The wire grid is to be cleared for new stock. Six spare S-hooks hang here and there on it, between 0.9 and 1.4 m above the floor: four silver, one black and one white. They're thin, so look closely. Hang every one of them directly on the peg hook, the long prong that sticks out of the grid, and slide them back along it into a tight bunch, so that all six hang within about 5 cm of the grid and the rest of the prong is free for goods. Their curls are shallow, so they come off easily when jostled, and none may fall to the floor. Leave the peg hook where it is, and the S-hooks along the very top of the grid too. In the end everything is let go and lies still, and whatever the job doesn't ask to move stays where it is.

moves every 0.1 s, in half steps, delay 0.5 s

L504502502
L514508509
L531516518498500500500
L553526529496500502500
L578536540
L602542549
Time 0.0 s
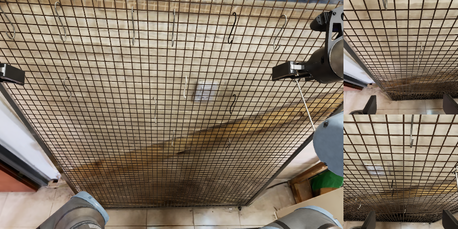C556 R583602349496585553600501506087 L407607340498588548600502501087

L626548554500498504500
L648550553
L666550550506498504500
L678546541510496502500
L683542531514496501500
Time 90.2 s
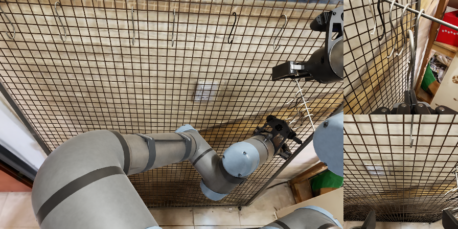C556 R583602349496585553600501506087 L604657336572551547558492419004

hold
hold
hold
hold
L512502503504510498496
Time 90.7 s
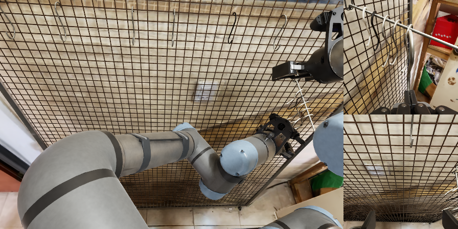C556 R583602349496585553600501506087 L604655336574549546556493418004

L524500505508520494496
L532502508510526492496
L540500510512532491496
L544500510513536489496
L542500510513536489496
L544502510513538489496
L546502510515540489496
L544502510514538491496
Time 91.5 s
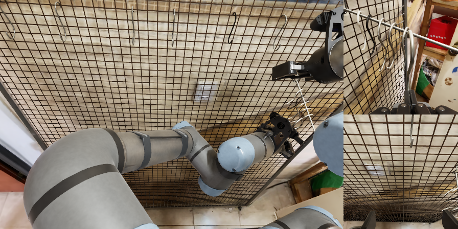C556 R583602349496585553600501506087 L606654336578546542549495413004

L540506510510528492496
L536512510506518494496
L534518510504510496496
L532522510
L528524507
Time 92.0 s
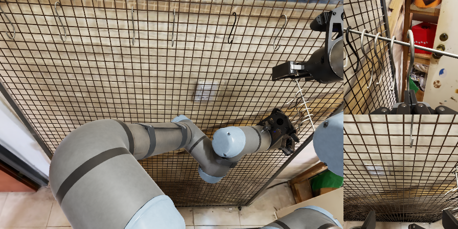C556 R583602349496585553600501506087 L613654338588539528531499405004

L524526505
L520526503
L518526501
L514520501500500502514
L510514500500500502511
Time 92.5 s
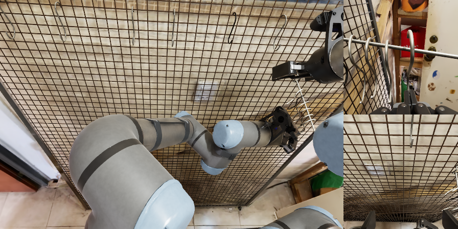C556 R583602349496585553600501506087 L618656340591536523524501403004

L506508498500500500511
L504506498500500500511
L504506498
L502504498
hold
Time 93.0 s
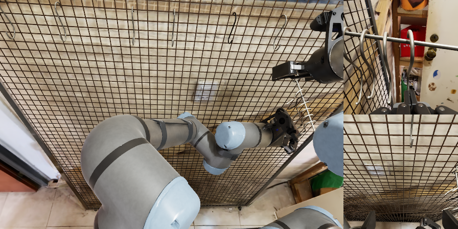C556 R583602349496585553600501506087 L620659340591536523524501403004

hold
hold
hold
hold
L484490497
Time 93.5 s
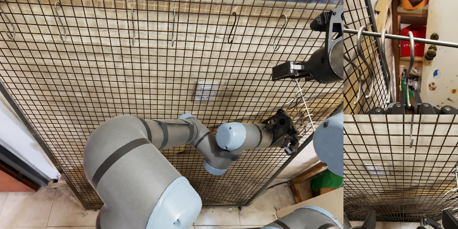C556 R583602349496585553600501506087 L621660340591536523524501403015

L470480493
L457472488
L447462487
L443460485
L439458485
L440460489500500500511
L440460491500500500511
L426452494500500500511
L410444496500500500511
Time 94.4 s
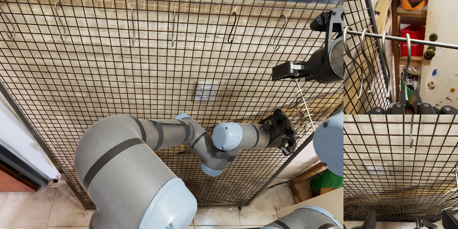C556 R583602349496585553600501506087 L616657338591536522524501403015

L396434495
L386428495
L380426494
L378424494
L376424494
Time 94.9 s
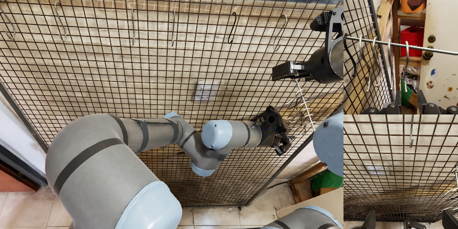C556 R583602349496585553600501506087 L606651337591536522524501403026

L376424492
L406442493
L434460495
L462478496
L480488499
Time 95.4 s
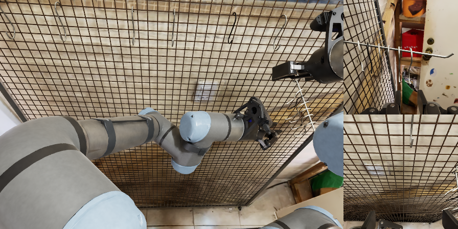C556 R583602349496585553600501506087 L589641336591536522524501403026

L490494500
L494496500
hold
hold
hold
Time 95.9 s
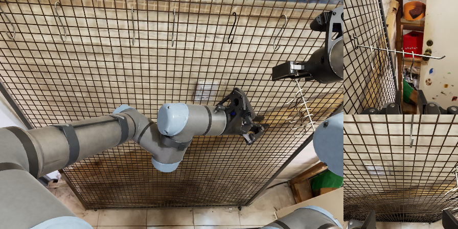C556 R583602349496585553600501506087 L578634335591536522524501403026

hold
hold
R508508498
R532528494
R567558483500502500500
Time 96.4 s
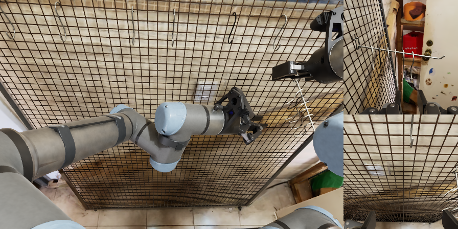C556 R583602349496585553600501506087 L577633335591536522524501403026

R604590469500504500500
R634618452502506500500
R653638433504508500500
R658646417508508500500
R649640407510508498500
R627622408510506498500
R596594423508506496500
R561562447506504498500
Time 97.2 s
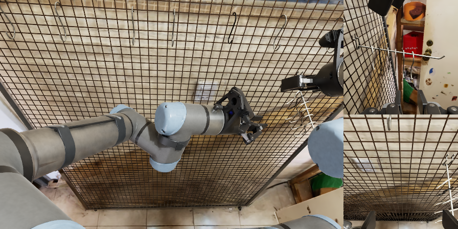C556 R596614345497585553600501504087 L577633335591536522524501403026

R536536468
R517518483
R508508492
R504504496
hold
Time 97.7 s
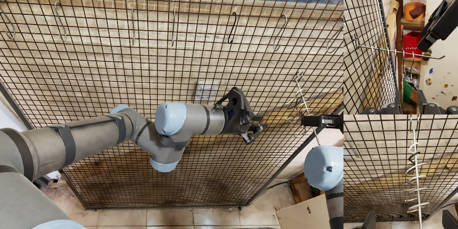C556 R616633332500583556600501500087 L577633335591536522524501403026

hold
hold
hold
hold
R498500500500500500460
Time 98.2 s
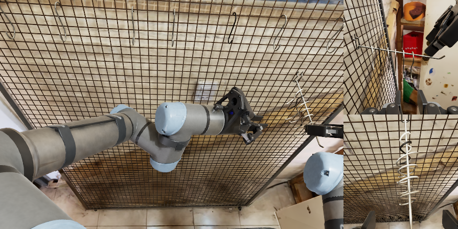C556 R618634331500582557600501500087 L577633335591536522524501403026

R498500500500500500460
R498500500500500500460
hold
R500500500500500500460
R500500500500500500460
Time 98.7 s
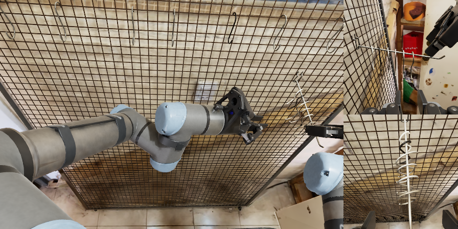C556 R618635331500582557600501500087 L577633335591536522524501403026

R500500500500500500460
R502500500500500500463
R500500500500500500466
R500500500500500500477
R500500500500500500492
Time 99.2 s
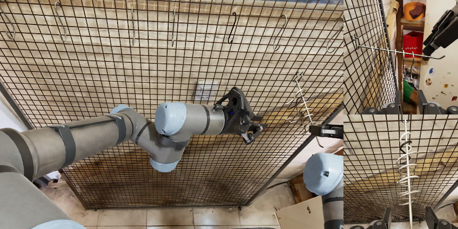C556 R618634331500582557600501500047 L577633335591536522524501403026

hold
hold
hold
hold
hold
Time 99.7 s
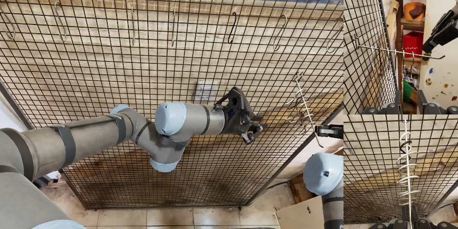C556 R618635331500582557600501500010 L577633335591536522524501403026

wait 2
R502512500
R504524500
R504528502500498500500
R506534502
R506540502
R506536502
R504530510
R501524518
R501514526
R500508534
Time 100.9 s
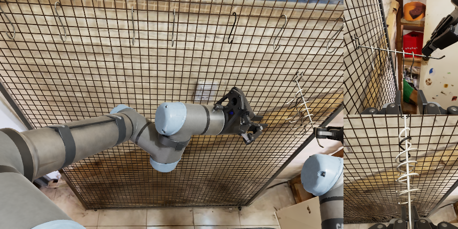C556 R619638331500582557600500500010 L577633335591536522524501403026

R500502540
R500498542
R500494546
R500494546
R500494546
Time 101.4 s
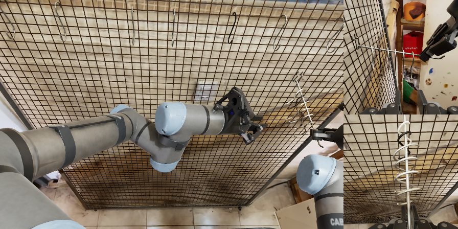C556 R619642333499582557600501501010 L577633335591536522524501403026

R498494546
R498494546
R498494546
R500494546
R500494546
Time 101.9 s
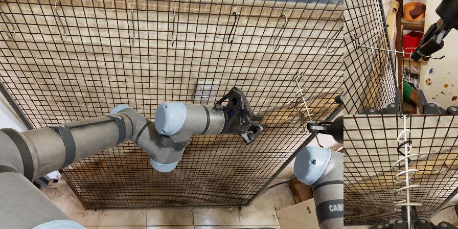C556 R619642339499582557600501501010 L577633335591536522524501403026

R500494546
R500494546
R500494548
R500494548
R500494548
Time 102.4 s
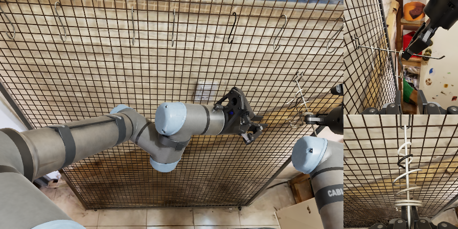C556 R619642346499582557600501501010 L577633335591536522524501403026

R500494546
R498492546
R498492544
R498494536
R498494534
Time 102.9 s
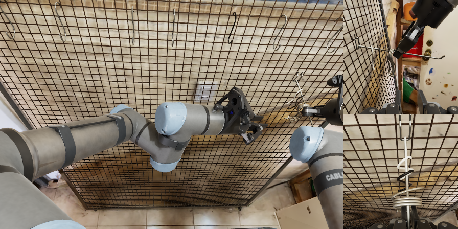C556 R619641353499582557600501501010 L577633335591536522524501403026

R500494532
R501494530
R501496530
R499496528
R499496528
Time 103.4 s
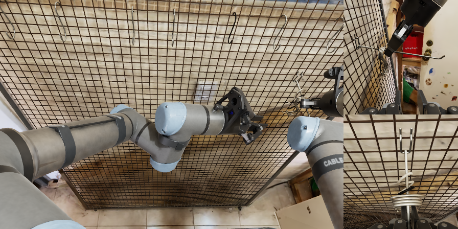C556 R619640359499582557600501501010 L577633335591536522524501403026

R499496524
R499496522
R499496520
R499496520
R499496518
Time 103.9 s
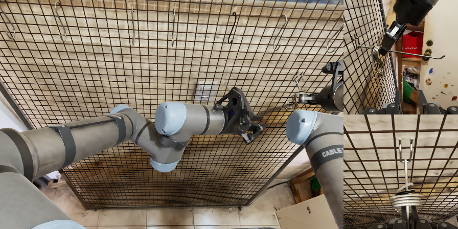C556 R619640362499582557600501501010 L577633335591536522524501403026

R499496518
R499496516
R499496514
R499496512
R499496512
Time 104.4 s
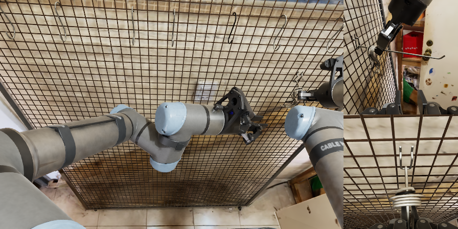C556 R619640365499582557600501501010 L577633335591536522524501403026

R500496510
R500496510
R500496510
R500496510
R499496512
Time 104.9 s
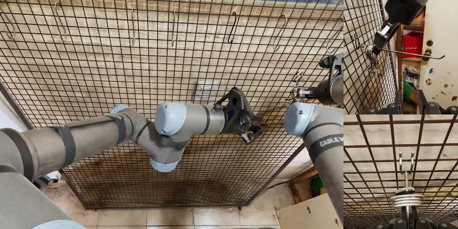C556 R619640367499582557600501501010 L577633335591536522524501403026

R499496512
R499496512
R497496512
R498496510
R498496508
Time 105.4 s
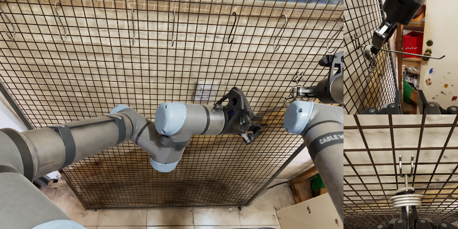C556 R619640368499582557600501501010 L577633335591536522524501403026

R500498506
R500498504
hold
hold
hold
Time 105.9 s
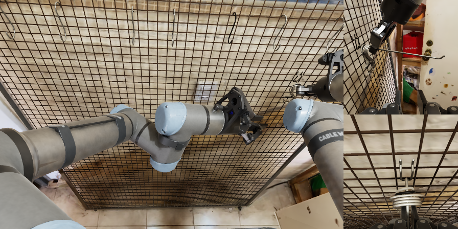C556 R619640369499582557600501501010 L577633335591536522524501403026

hold
R500490490
R501480482
R500462464500498498540
R500448450500498500540
R501436440500498500540
R501430432500500500540
R501426430500500500532
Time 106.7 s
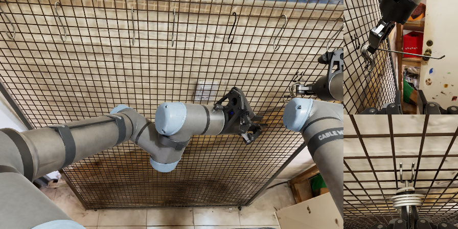C556 R619638369499582557600501501010 L577633335591536522524501403026

R501426428500500500517
R501444444
R500462460
R499478476
R501488486
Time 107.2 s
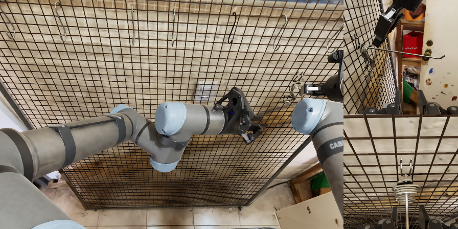C556 R619630362499582557600500501048 L577633335591536522524501403026

R500496494
hold
R500504502
R500504504
R500504504
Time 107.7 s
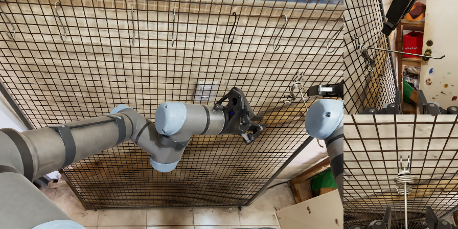C556 R619623355499582557600500501050 L577633335591536522524501403026

R500504504
R500504504
R500504502
hold
hold
hold
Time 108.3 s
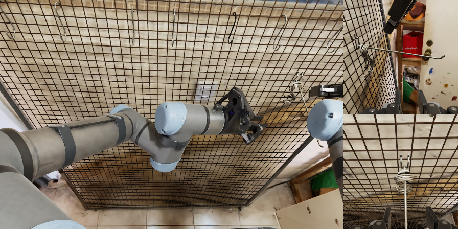C556 R619622355499582558600500501050 L577633335591536522524501403026

hold
hold
hold
hold
hold
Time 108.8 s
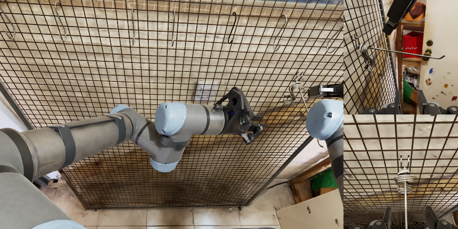C556 R619623355499582557600500501050 L577633335591536522524501403026

hold
hold
hold
hold
hold
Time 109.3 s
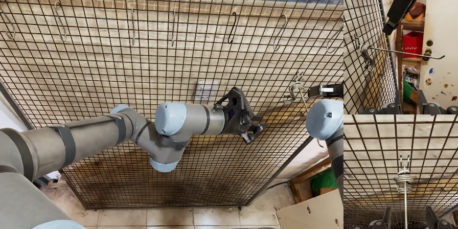C556 R619623355499582557600500501050 L577633335591536522524501403026

hold
hold
hold
hold
hold
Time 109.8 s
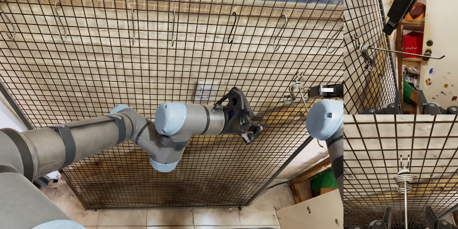C556 R619623355499582557600500501050 L577633335591536522524501403026

done
